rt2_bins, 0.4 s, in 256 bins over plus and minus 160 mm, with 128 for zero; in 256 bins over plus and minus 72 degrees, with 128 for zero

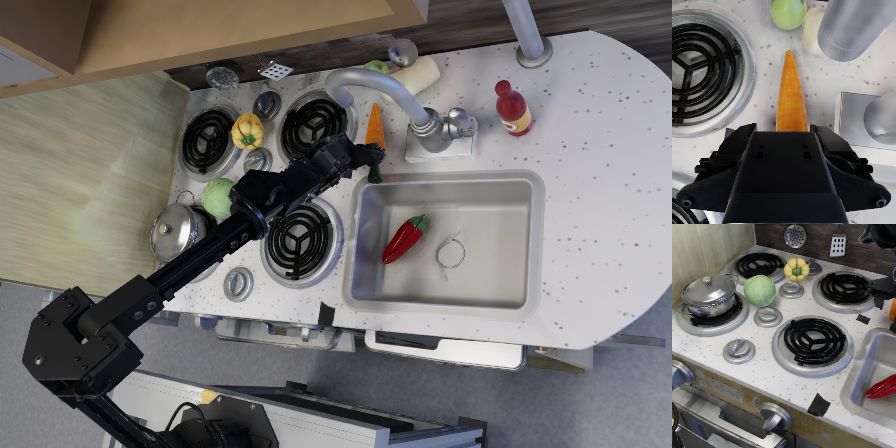R 419 -127 119, 51 7 -86, 17 -98 2, 41. Camera 180 -492 765, 19 50 -85, 17 -86 -47

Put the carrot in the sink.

0 128 128 128 128 128 128 43
